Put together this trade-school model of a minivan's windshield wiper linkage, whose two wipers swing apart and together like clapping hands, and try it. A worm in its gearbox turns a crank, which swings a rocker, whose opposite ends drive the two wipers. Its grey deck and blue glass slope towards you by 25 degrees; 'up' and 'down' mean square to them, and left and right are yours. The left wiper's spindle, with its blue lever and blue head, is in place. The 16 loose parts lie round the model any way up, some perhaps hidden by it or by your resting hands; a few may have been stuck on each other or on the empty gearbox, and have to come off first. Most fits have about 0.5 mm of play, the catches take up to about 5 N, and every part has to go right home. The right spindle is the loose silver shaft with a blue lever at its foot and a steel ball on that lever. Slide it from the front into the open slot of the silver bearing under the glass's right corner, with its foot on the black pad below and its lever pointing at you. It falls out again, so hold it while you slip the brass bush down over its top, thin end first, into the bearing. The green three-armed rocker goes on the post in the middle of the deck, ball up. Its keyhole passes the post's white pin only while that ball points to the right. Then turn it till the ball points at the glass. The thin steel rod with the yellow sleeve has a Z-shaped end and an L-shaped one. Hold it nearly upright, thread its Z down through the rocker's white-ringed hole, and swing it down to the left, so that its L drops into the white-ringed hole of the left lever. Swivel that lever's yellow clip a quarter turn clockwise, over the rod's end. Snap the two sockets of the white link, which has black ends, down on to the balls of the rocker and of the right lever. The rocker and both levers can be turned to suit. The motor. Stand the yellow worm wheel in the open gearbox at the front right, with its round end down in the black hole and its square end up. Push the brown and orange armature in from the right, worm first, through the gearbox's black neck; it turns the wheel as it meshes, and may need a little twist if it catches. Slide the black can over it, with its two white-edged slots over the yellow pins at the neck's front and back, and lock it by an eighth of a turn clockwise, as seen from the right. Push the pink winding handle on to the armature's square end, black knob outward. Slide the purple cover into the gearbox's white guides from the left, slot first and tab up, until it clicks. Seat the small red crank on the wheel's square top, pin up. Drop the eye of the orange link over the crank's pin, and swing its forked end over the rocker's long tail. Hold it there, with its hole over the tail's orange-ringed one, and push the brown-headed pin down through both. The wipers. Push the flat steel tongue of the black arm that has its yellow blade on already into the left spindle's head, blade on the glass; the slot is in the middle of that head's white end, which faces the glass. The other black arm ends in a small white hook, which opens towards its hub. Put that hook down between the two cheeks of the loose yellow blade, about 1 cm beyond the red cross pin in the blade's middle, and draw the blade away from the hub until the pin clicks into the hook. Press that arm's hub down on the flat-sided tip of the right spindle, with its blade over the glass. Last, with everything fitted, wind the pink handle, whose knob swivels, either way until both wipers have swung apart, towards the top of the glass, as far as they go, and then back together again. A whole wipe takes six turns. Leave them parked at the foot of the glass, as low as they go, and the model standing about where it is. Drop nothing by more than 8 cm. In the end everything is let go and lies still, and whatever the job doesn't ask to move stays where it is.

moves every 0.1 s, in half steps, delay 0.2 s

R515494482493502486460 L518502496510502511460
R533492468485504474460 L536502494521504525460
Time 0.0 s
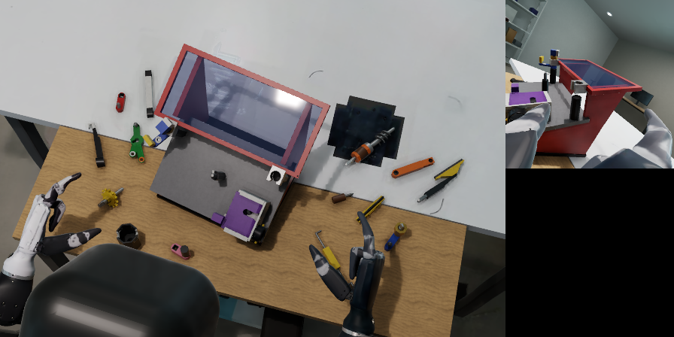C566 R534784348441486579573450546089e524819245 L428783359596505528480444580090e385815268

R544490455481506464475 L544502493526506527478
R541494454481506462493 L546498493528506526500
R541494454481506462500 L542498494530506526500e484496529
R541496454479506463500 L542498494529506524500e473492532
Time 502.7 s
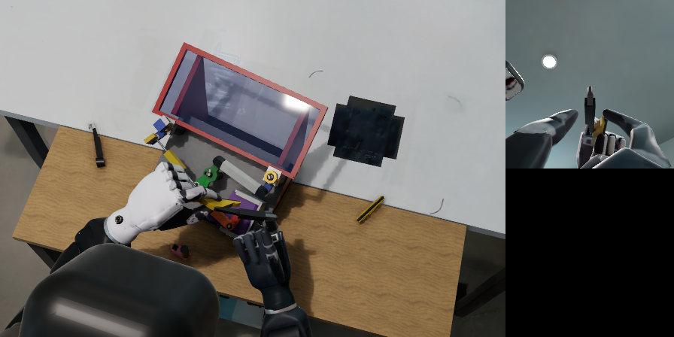C566 R503768346478405523495525597025e533817255 L485758351594530518525406524010e403815312

hold
hold
hold
R501518496497496503500 L501504497515496501494
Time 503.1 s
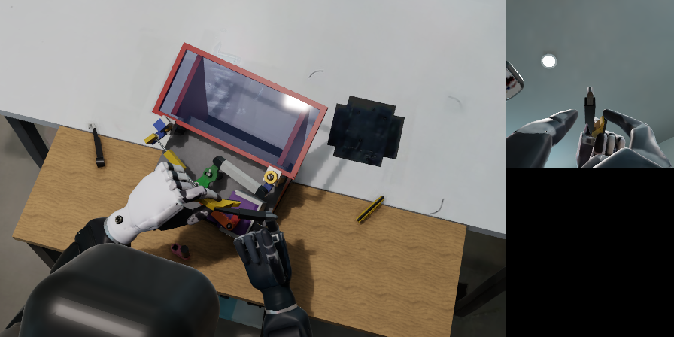C566 R503768346477405523495525597025e532818254 L485758351594530518525406524010e402815312

R499536492494492506500 L499506496530492502494
R492536496486486513500 L500508494535494503494e467488514
R483526499481482517500 L499510496535494503494e458482519
R477518501481480519500 L499512496535492505494
R477514501482478521500 L499510496535492505494
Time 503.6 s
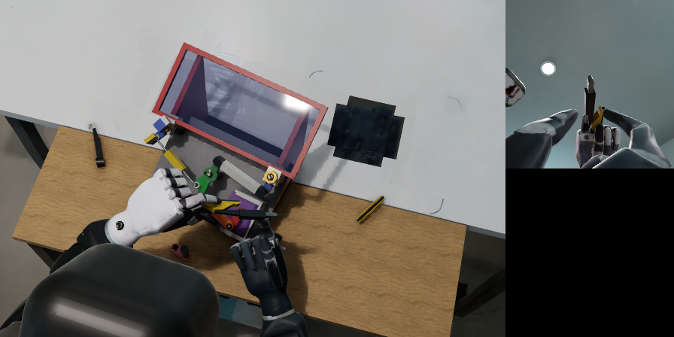C566 R502773345482405527486530594025e532818253 L485758350592525529524403506010e400814313

R477512501482478521500 L500508494535494503494e465480522
R477512500482480521500 L501510496535494503494e459474529
R478504503483482518500 L499512496535492505494
R479496507484482516500 L499508496535492505494
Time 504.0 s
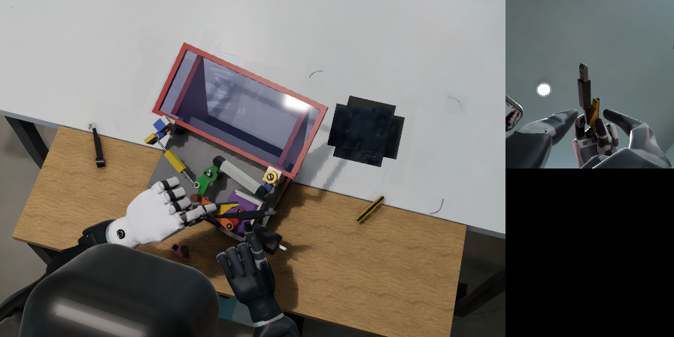C566 R497776346491408537467538586025e531818251 L485760349590518539526405483010e395812315

R487480511492490509500 L499506498532492502494e477482520
R493474511 L499506498526494502494e476478523
R498472511 L499506498522496503494
R499480509 L500502500513498502494
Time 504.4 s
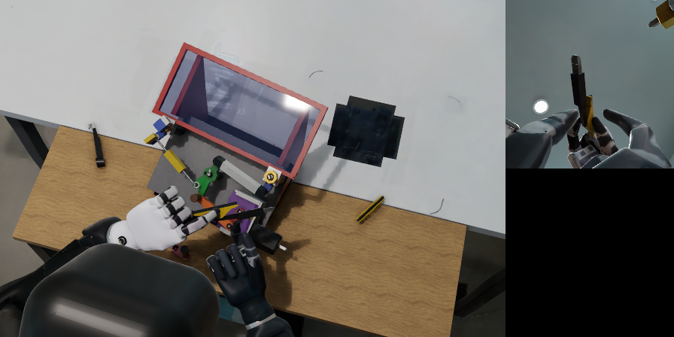C566 R494775347494411545456543579025e530818252 L485762348587509548529412463010e391809318

R500488506 L500502500522496501494
R501494504 L499504498532492502494
R503498503 L499506496535492503494
R503498501 L499506496537492502494e491488511
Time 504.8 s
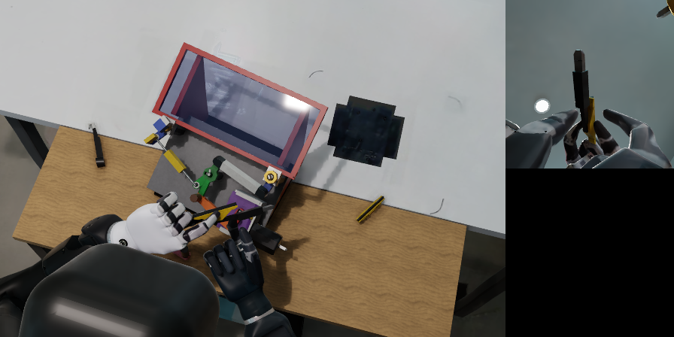C566 R493772348494411544455542579025e529818254 L485763348586503551532419451010e389807320

L497504499536492500494
L497506499537492502494
L499506496537492502494
L499504496537492502494
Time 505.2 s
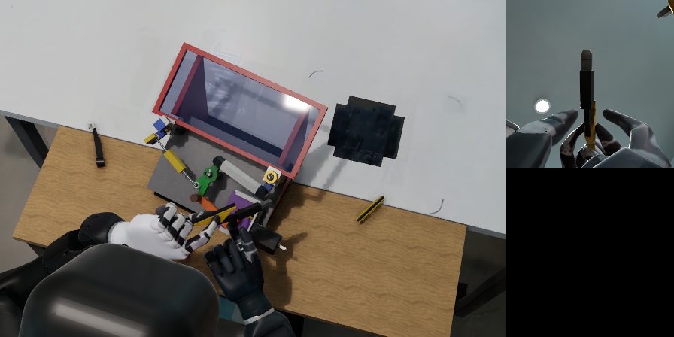C566 R493772348494411544455542579025e529818254 L485764347583490555536435434010e388806322

L499504496534492501494
L497504497534492501494
L497502499522496501494
L499500503506498500494
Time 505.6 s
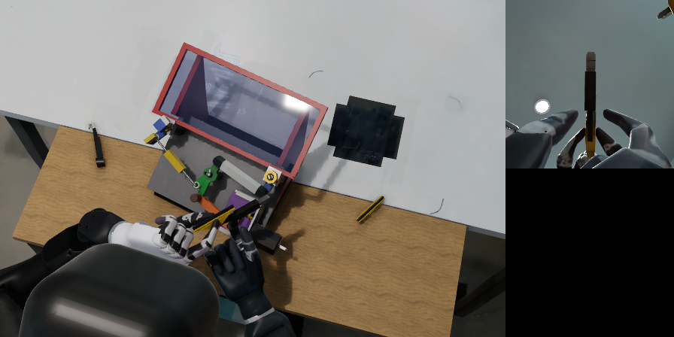C566 R493772348494411544455542579025e529818254 L484766346580477556542454422010e388805323

hold
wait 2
R499494504
R498486507501500502500
R499480509
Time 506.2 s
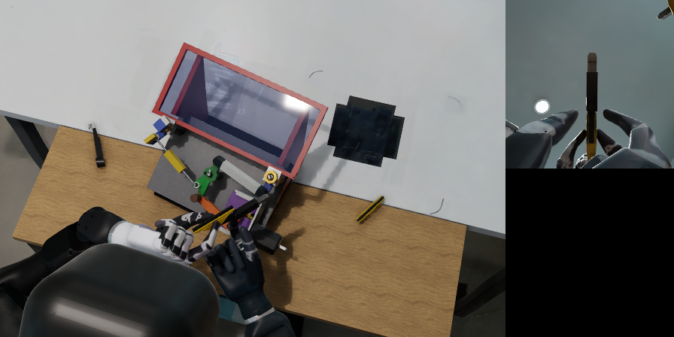C566 R493772348494411545455542579025e529818255 L484766346579474555543459420010e387805323

R498478507503498503500
R498480507
R498484505501498504500
R498488505
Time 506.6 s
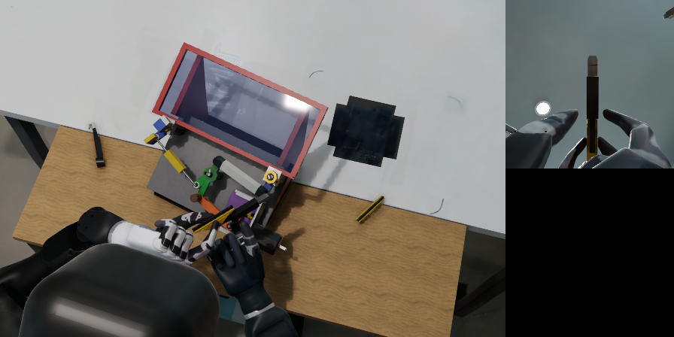C566 R493769350495410544454541579025e529818257 L484766346579474556543459420010e387805323

R497490503
R499494503500500500485
R500496500502500499485
R500498500502500499494
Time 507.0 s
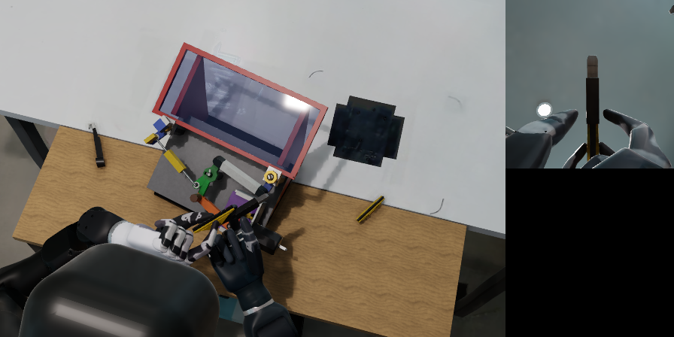C566 R493767350496410544453540579024e529818258 L484766346579474556543459420010e387805323

hold
hold
hold
R500500500501500502487
R500500500501500502487
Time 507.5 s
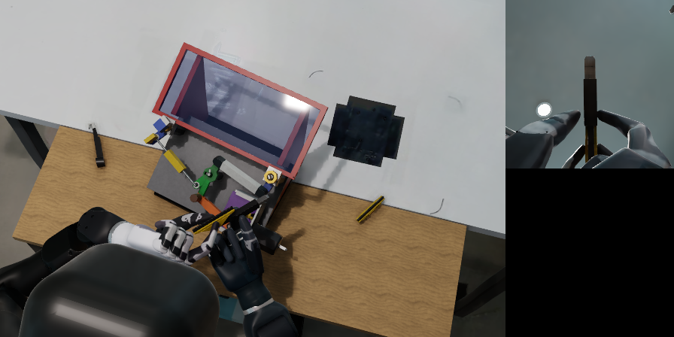C566 R493767351496410544453541579015e529818259 L484766346579474555542459419010e387805323

R499498498500500500493
R499500498500500500494
R499500498500500500494
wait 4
L501500502500500500528
L501500502500500500528
L500500500500500500516
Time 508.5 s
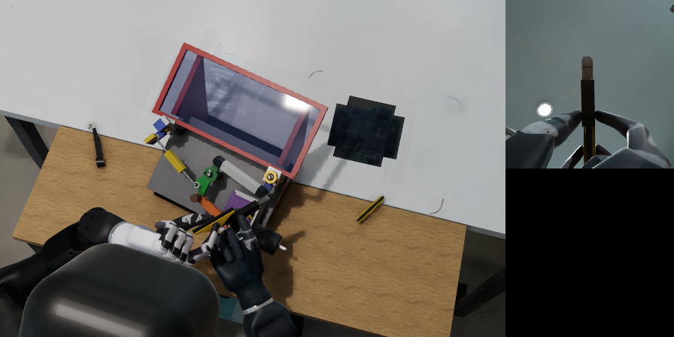C566 R493767351496410544453540579011e529818259 L484766346579473555542459419012e387805323

R501504502 L501500491502504499505
R501504502 L501500491
L502500493
L501500496
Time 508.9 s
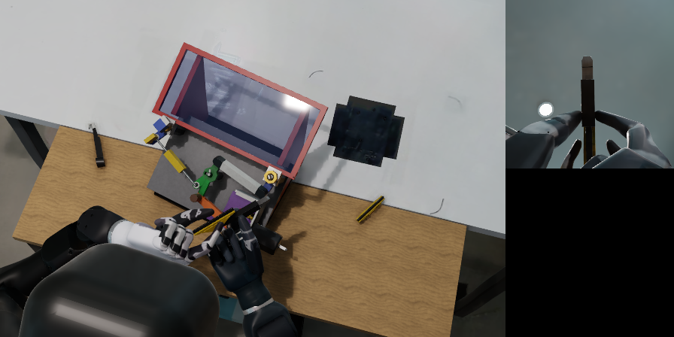C566 R493766350497410543453539579011e529818259 L484766347579473556543459420028e387805323

L497506491
L491512486
L492512490
L492514490
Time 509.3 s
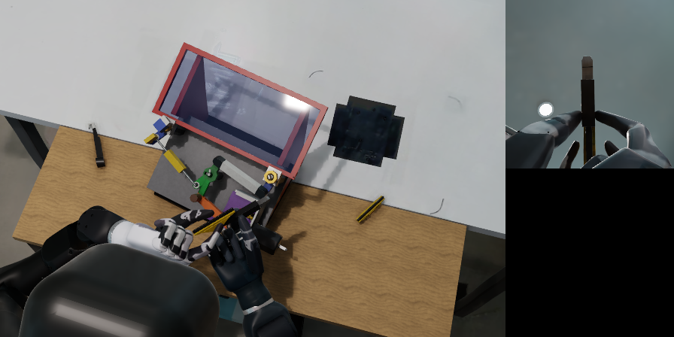C566 R493766350497410543453540579011e529818259 L484766346579472555542459419028e387805323

L492514490
L492514488
L490514489
L490514489
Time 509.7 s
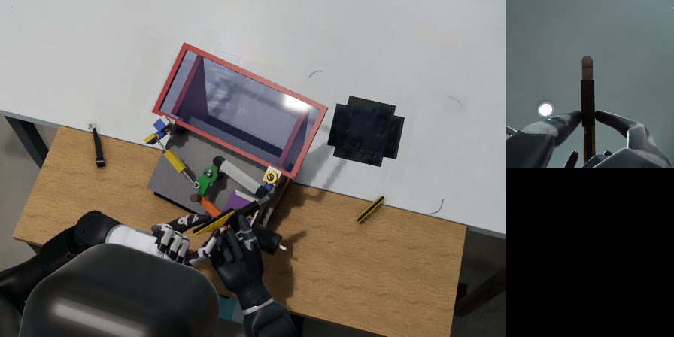C566 R493767350497410543453540579011e529818259 L483767345579472555542459419028e386805321

L492514490
L496510493
L498504494
hold
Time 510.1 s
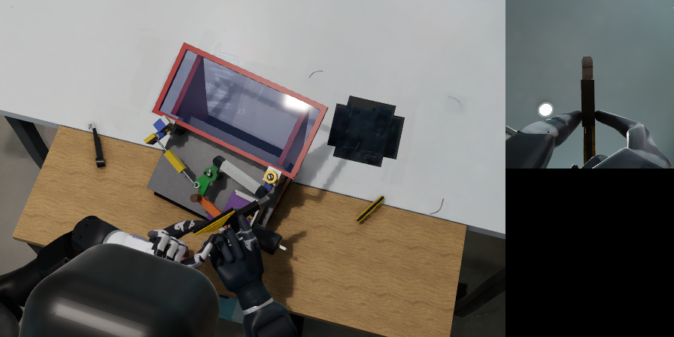C566 R493767350497410543453540579011e529818259 L481769343579472555542459419028e384806319

hold
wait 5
R487488500507512485494 L482512496496498499509
R475474500517522469494 L463522490491498499509
R471468501522520465494 L456520496476496498506
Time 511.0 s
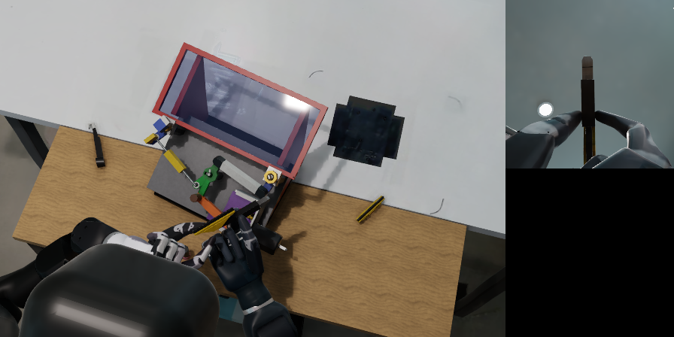C566 R493767351494409542458541581011e528818260 L480770342579473555542459419031e383806317

R474466505525514462494 L458510508465494495500
R479472512524510460494 L456506515462492494500
R482474515526508457494 L455508515462492494500e476508443
R484478516526504453494 L453508516461492496500e476508441
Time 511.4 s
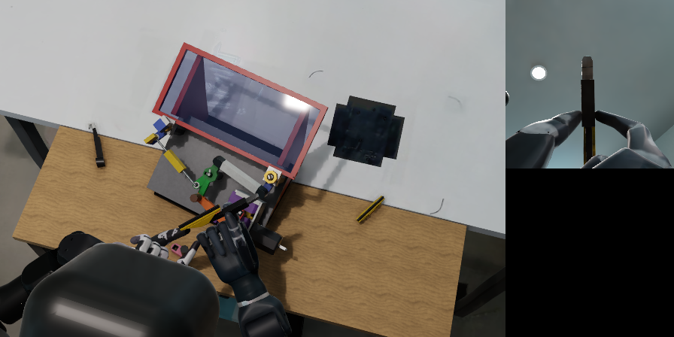C566 R488762351476408531477537590011e529817264 L473772342577480561542445428034e378807310

R486478515526502453494 L451506517460490495500
R487480517526500453494 L451504517462490494500
R487480517528498452494 L451506517462492494500
R490482520527496450494 L452506514462492494500
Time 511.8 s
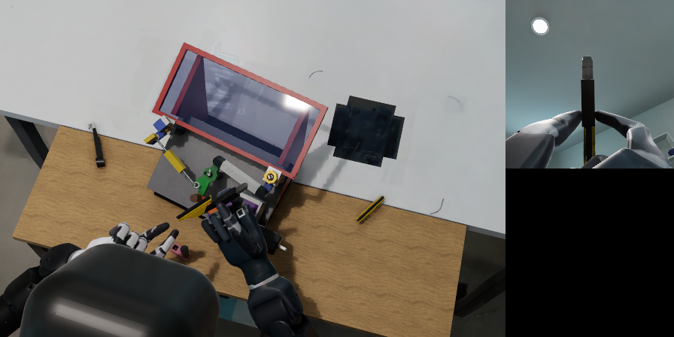C566 R485759354451415518491526596011e537813272 L464772345573494568543427448034e372807301

R493484522526496451494 L452508514461492496500
R495484523525494449494 L452506514463494496500
R493484523525494449494 L450506515463494496500
R496482527527494450494 L450506515463492496500
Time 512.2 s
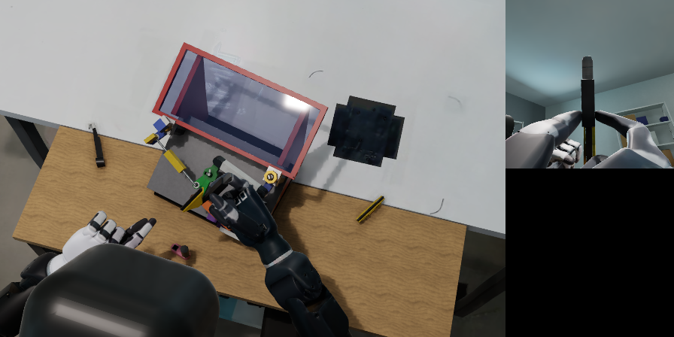C566 R482758357426433504494512599011e548805283 L455773348569510572541413472034e366804294

R496482527527492450494 L452504514463492496500
R498484530526492451494 L453504516462492494500
R498484532526492451494 L451504517464492493500e474478469
R498484532526492451494 L450504515465492495500e476478468
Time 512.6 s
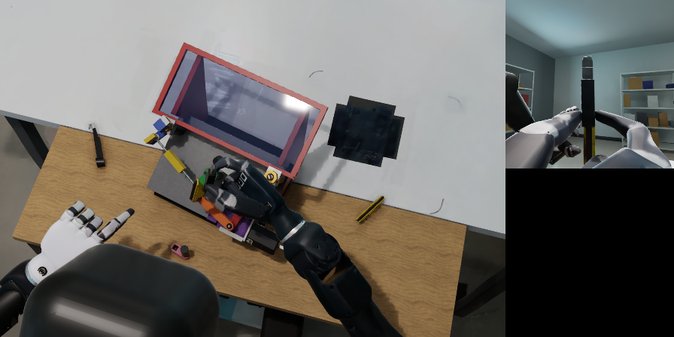C566 R481757362408461491491499600011e557792293 L446773351567526569538408498034e359799288

R496482533526492451494e533394559 L450502515463492496500
R497482535526492453494e526390557 L452502514463492496500
R502474537528492452494 L450502515465492495500
R501470540529492454494 L452502514465492495500e476470481
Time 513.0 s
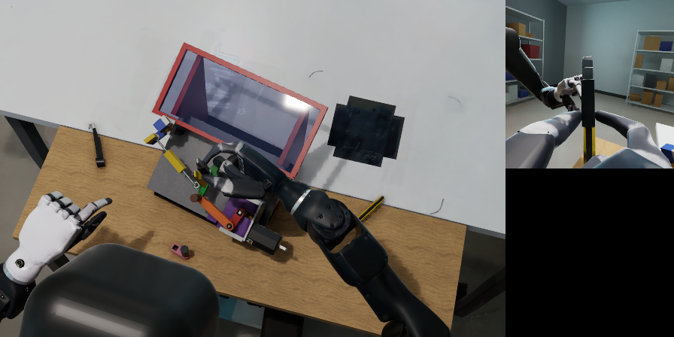C566 R479760367402495481482491598011e563776303 L437774354565541563533409525034e354794283

R496474539526490453494 L451502517465492497500e481474481
R492480539526490453494 L451500517465492495500
R490478539529492454494 L451500517465492495500
R488478538527492455494 L451500517465492497500
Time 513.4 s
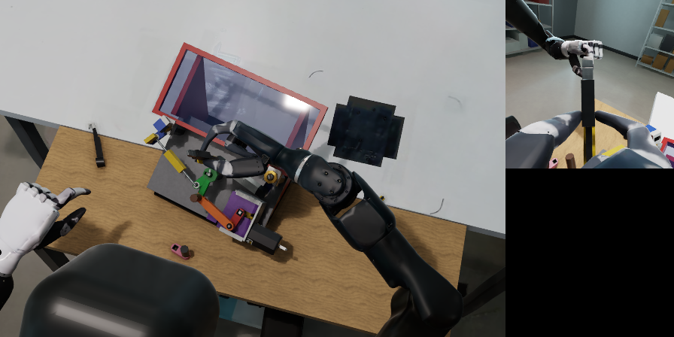C566 R479760375409535477470483594011e563757313 L426774358565556552526419553034e348786280

R483482536524490454494 L451500517465492497500e479464494
R481480538527490455494 L451500517465492497500e484468495
R478480539528490457494 L449498517465490495500
R476486542528492457494 L467498514480494498500
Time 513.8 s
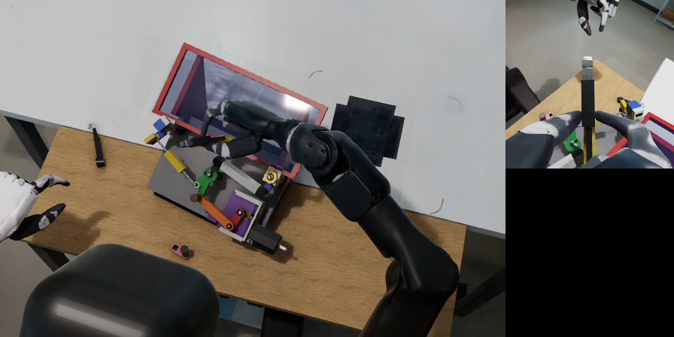C566 R479761381424562480461481590011e558745319 L419775361565564541522433571034e344779280

R476490542527492455494 L486498507494498502500
R474492541527492455494
R470492542527492455494
R469494540528494457494 Le508516497
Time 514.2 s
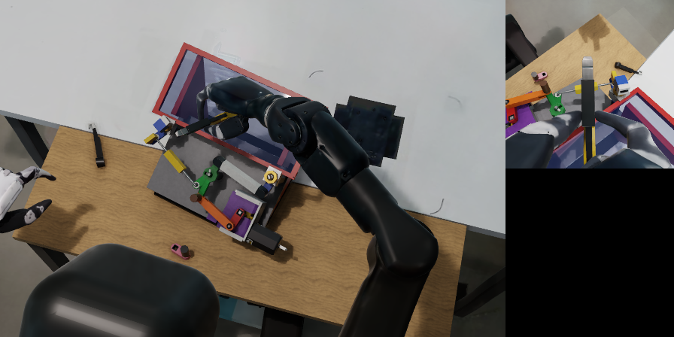C566 R478762390449585491451480585011e549733324 L414774363564568535519442579034e342775279

R469496538528494457494 Le509518497
R470498536530494458494 L499496503
R471498533531494460494
R471504533525494468494
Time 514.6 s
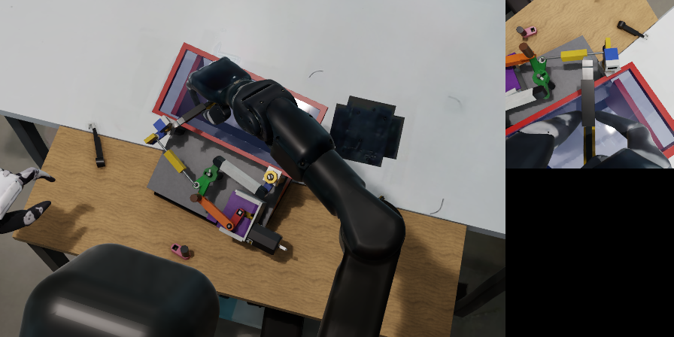C566 R476765400483598509442483580011e536725328 L413775363564569534519443580034e342776279

R472508537521494474494
R480520534512496485494
R481528525 Le509518497
R489522512 Le508516497
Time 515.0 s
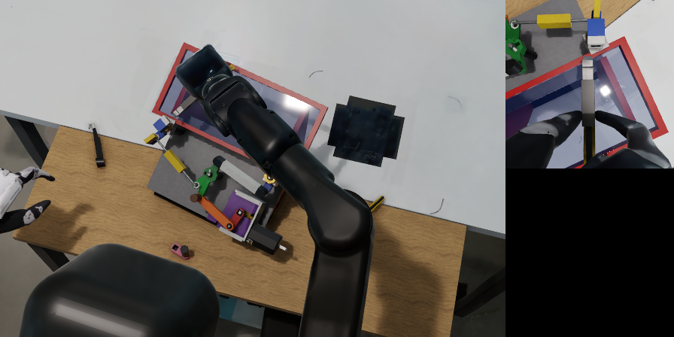C566 R475767407500598522439483577011e528723330 L413775363564569534518443580034e342777279

R494516502
R496504499
hold
hold
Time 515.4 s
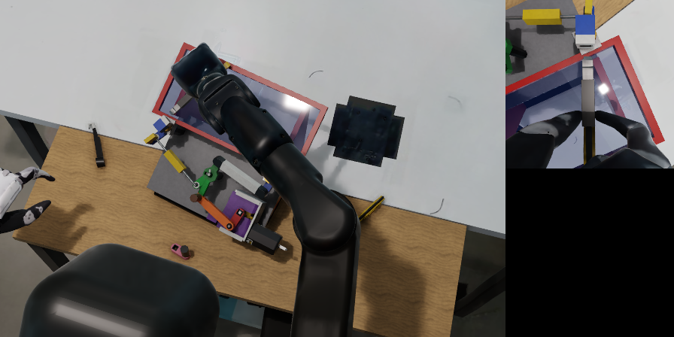C566 R473770409501597522438483576011e524725331 L413775363564569534518444581034e343778279

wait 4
R499502498499502496494
R499504496497506492494
R497506492497506491494
R495502491497506491494
R494502494498504494494
R492504494
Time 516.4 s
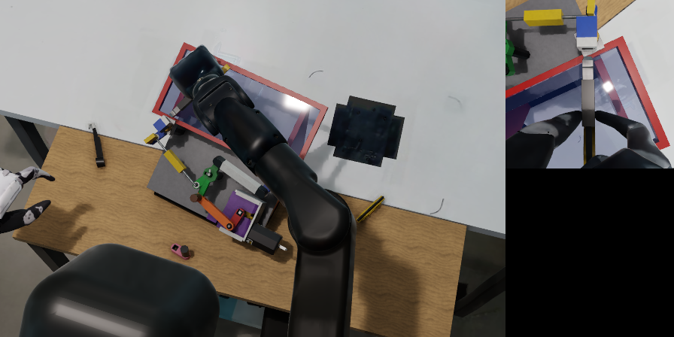C566 R473771408505598521439487578011e522725331 L413775363564569534518443580034e343779279

R494504496
hold
hold
hold
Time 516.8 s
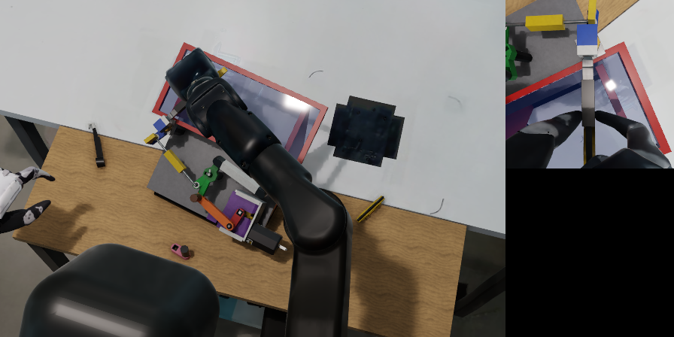C566 R472771407507598520439488579011e521725331 L413775363564569534518443580034e343779279

R503504501
R503506501498502501494
R500506500
R499504498
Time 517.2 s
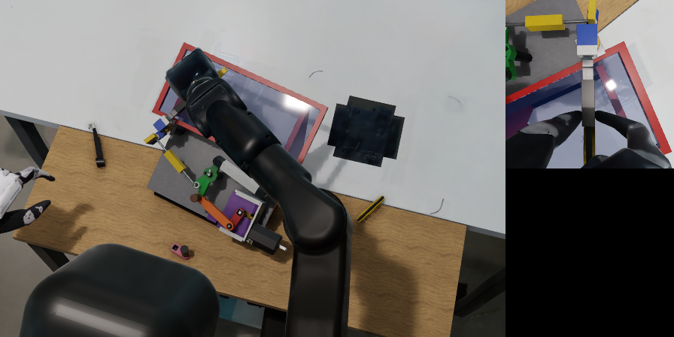C566 R472772407507598520439488579011e521725331 L413775363564569534518443580034e343779279

R496506495496500501494
R497504497
R496506495
R496506495499500503494
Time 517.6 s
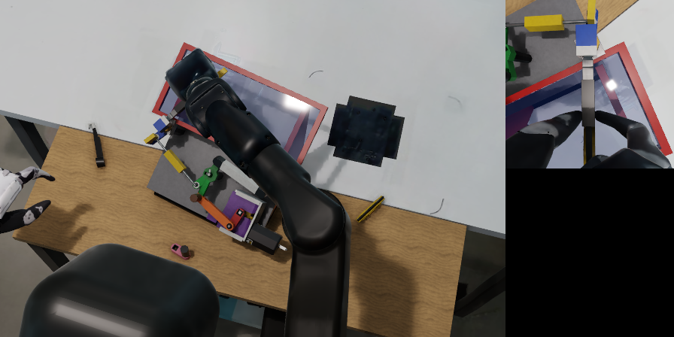C566 R472772407507598520440489579011e521725331 L413775363564569534518443580034e343779279

R499504496
R501504497
hold
hold
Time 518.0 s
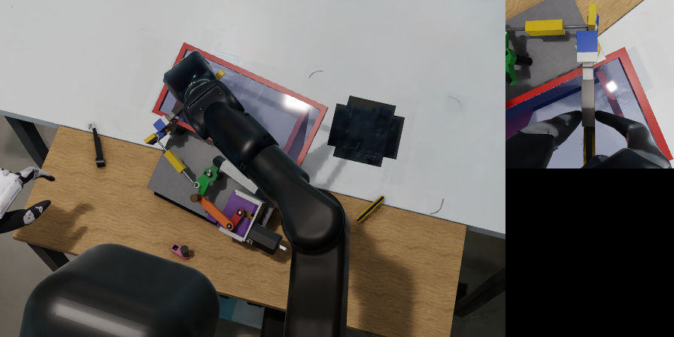C566 R471773407507598519439489579011e520725331 L413775363564569534518443580034e343779279

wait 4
R497502499
R494502496499500503494
R492504494
R492506494
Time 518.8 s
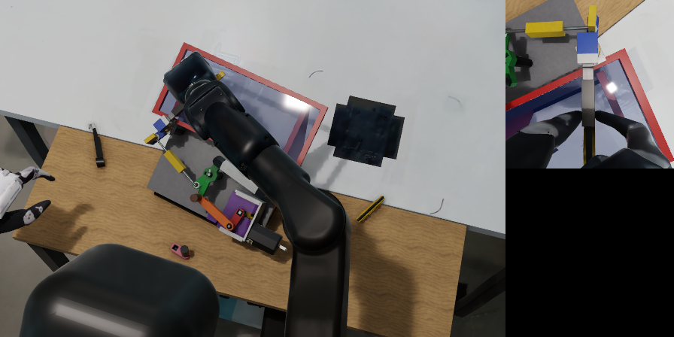C566 R471773406506598519440489579011e521726331 L413775363564569534518443580034e343779279

R492506494
R492506494498500501494
R492506494
R491506492
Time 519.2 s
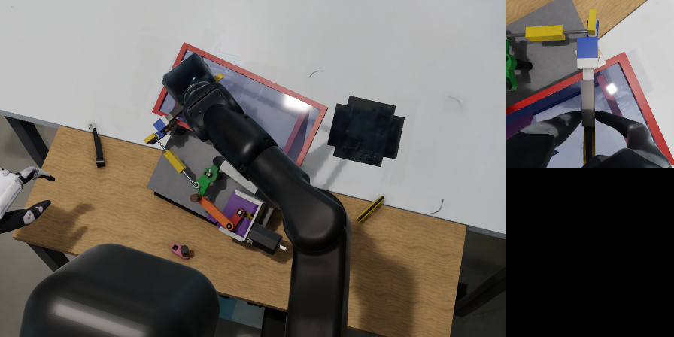C566 R470773406505598519440488579011e521726331 L413775363564569534518443580034e343779279

R489506493
R489506491
R489506491
R489506493
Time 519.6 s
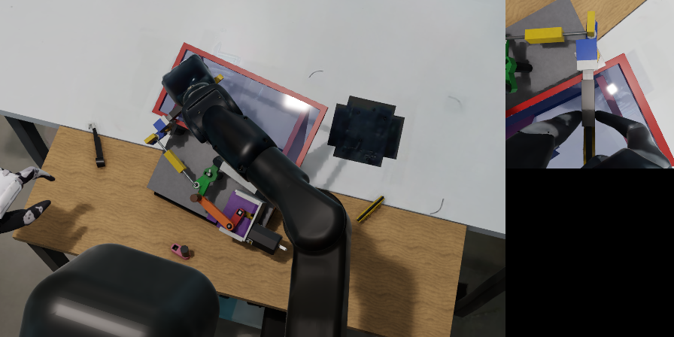C566 R470774406505598519441488580011e521726331 L413775363564569534518443580034e343779279

R492506494
R492504494
R492504494
R492504494
R492504496
R492504496
R494502496
R494502496
R494502496
R494502496
R495502498
R495502498
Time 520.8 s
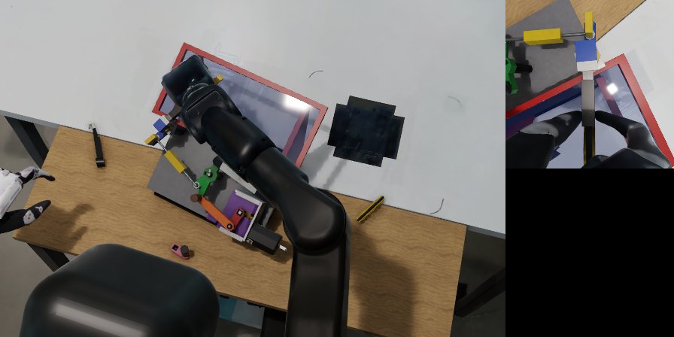C566 R470774406505598519442488580011e521726331 L413775363564569534518443580034e343779279

hold
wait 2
R497502499498498501494
R495502498498496501494
R498500501
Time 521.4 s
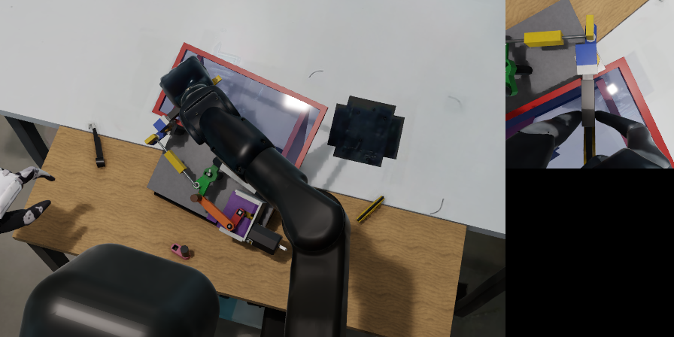C566 R469774405505598518441488580011e520726331 L413775363564569534518443580034e343779279

R497502499497498499494
hold
hold
hold
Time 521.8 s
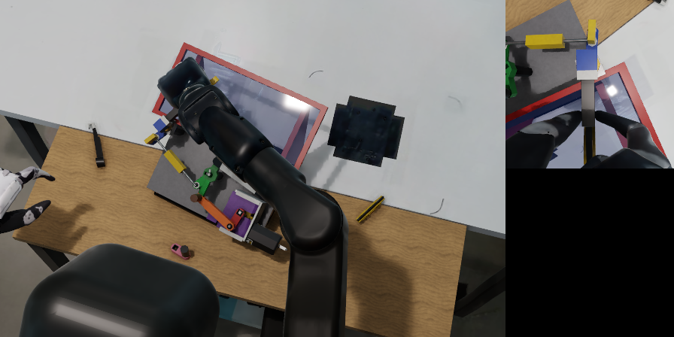C566 R468775405505598517439489579011e520726331 L413775363564569534518443580034e343779279

hold
R497500499498498501522
R497500499498498501522
R497500499500500500512
R513494508
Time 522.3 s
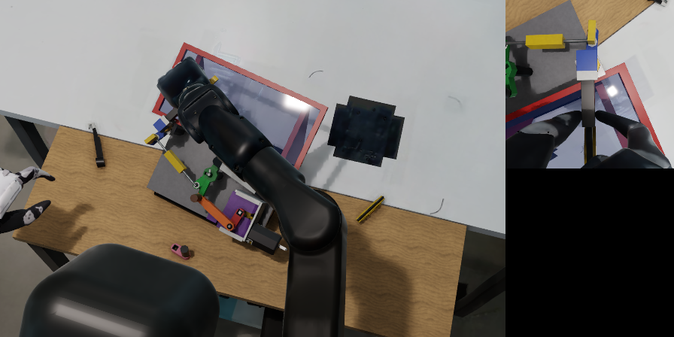C566 R467775404505599516438490578016e519726331 L413775363564569534518443580035e343779279

R517490511
R516492509
R511494507
R505490502
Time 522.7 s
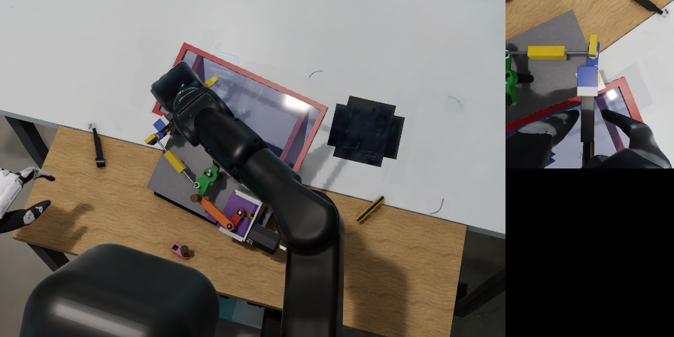C566 R465776403505599516437491577022e519727331 L413775363564569534518443580035e343779279

R500484500
R499476496
R497466492
R499474496
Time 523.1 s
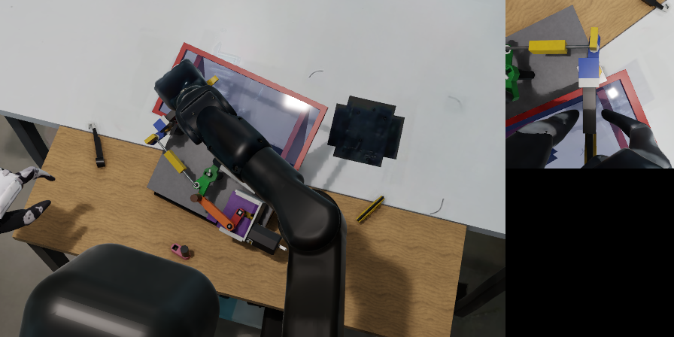C566 R467775404505599516438491578022e519726331 L413775363564569534518443580035e343779279

R500486500
R500496500
hold
hold
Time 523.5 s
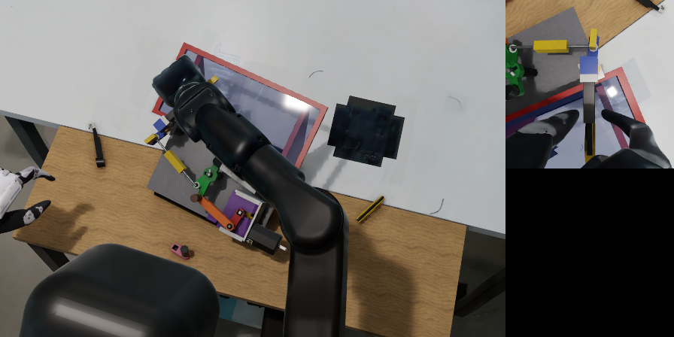C566 R466771403505598517438490578022e520723331 L413775363564569534518443580035e343779279

R513484483502496499500 L503516516506504513491
R529468467504492499500 L507534532511510526491
R554468460508490497507 L507536533510514528500
R572476463511490494507 L507530532508512525500
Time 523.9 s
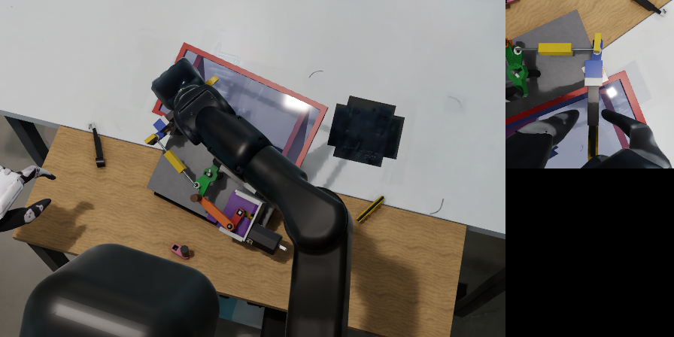C566 R467770400505598517436491576022e523722330 L413777364560571536523442578033e343779280

R576482463511492494500 L507526527508510523500e504500537
R579488465509494495500 L507526527508510523500
R579494465509496495500 L508524529510510522500
R579498465509496495500 L507526527508510523500
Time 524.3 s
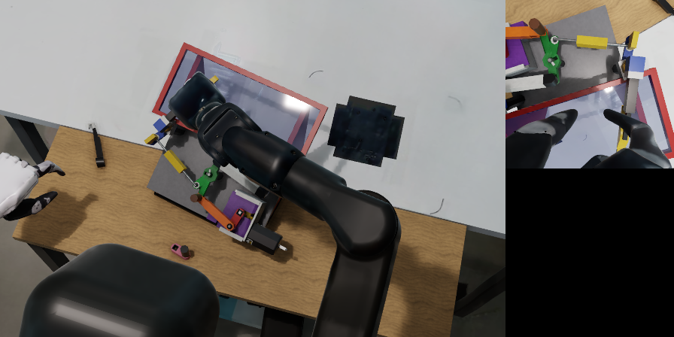C566 R476766391507597522429489570026e538717326 L414783370550579536539443572031e343777288

R576502463509496495500e581506466 L507526527508510523500
R576504463507498496500e580512462 L507526527508510523500
R578514463505500496500 L507526527510510522500
R579518465505502496500 L507524527510510522500
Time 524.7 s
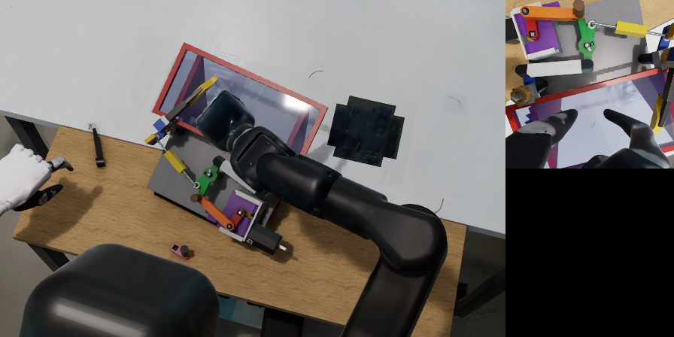C566 R488766384510595529425488565026e552715320 L415789375539584538553446565031e344777294

R579516465505502496500 L507526527508510523500
R575514466505500496500 L508524529508510523500
R574518469505502496500e565526455 L506524530508510523500
R574524469505502496500e562534453 L506524530510510522500
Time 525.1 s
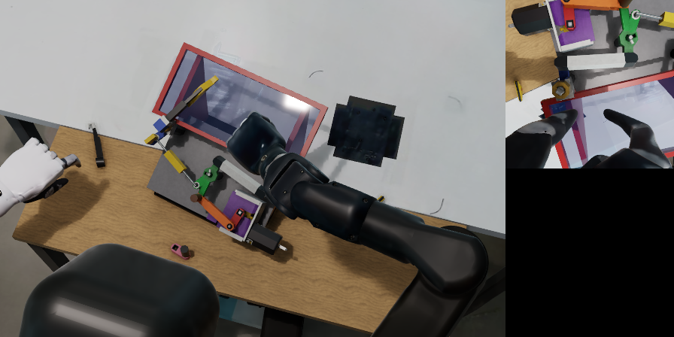C566 R503769375514593533424489563026e565718312 L417795381527587541567452557031e345777302

R575538466502504495500 L507524527510510522500e505480539
R576544468501504496500 L509524527507510521500e505478539
R571540472503504497500 L505524528508510523500
R570540476502506495500e547544452 L504522530510510522500
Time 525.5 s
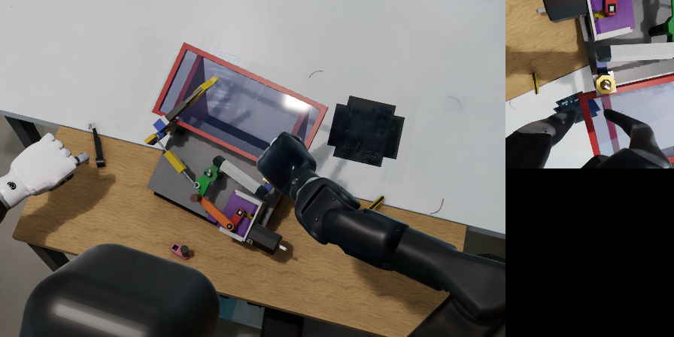C566 R514773371517591536423489563026e574721305 L418801385517588544576460550031e347776308

R566548477501506496500e542552456 L508522529510512522500
R568564475497506497500 L510524528510510522500e512480540
R565570474496506495500 L512524528509510520500e510476541
R560560484501506496500 L507522527510510522500
